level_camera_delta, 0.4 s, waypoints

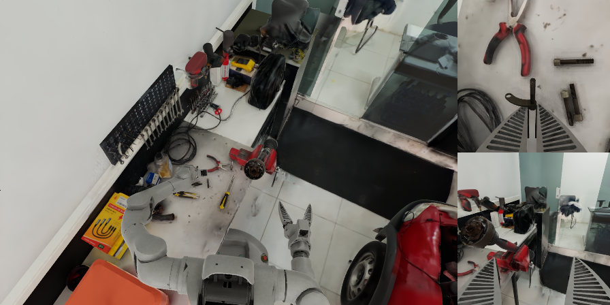R 314 1173 422, 10 35 93, 99 -1 -10, 119. L -177 1525 739, 1 90 44, 8 44 -90, 11. Camera 1562, 2 86 50, 100 -2 0

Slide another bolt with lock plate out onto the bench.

R500500500500500500499 L500511500499500504489
